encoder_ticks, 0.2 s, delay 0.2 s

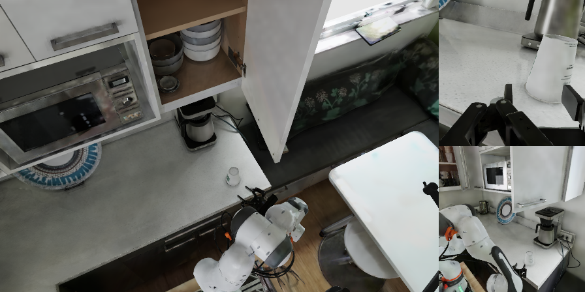R joints -74 19 3 -140 84 94 14, 382 -297 46, 91 40 -13, 41 -90 11, 57. Camera -164 77 1529, 48 -22 -85, -41 -91 0
1208,2262,2086,453,3000,3118,2206,57

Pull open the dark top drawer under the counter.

1177,2248,2060,396,2841,3130,1781,38
